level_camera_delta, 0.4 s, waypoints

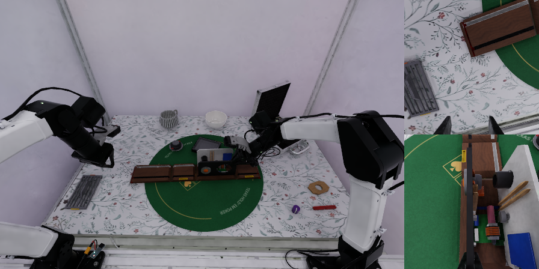R 118 568 497, -71 70 -3, -4 0 100, 6. L -316 476 414, 10 97 24, 96 -2 -29, 36. Camera 655, 0 65 76, 100 0 0

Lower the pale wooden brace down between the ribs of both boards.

R498498500500500500517 L500500500500500500499
